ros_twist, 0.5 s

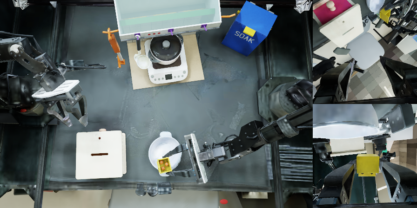R -226 -24 116, -24 89 -38, -97 -24 6, 44. L -110 225 270, -65 -41 -64, -2 -83 56, 54. Camera -177 14 870, 20 0 -98, 2 -100 0

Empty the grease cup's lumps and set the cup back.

right_twist: {linear: {x: -0.004, y: 0.022, z: 0.016}, angular: {x: -0.25, y: 1.34, z: -0.52}}
right_gripper: {position: 0.000}
left_twist: {linear: {x: 0.000, y: 0.000, z: 0.000}, angular: {x: 0.00, y: 0.00, z: 0.00}}
left_gripper: {position: 0.055}
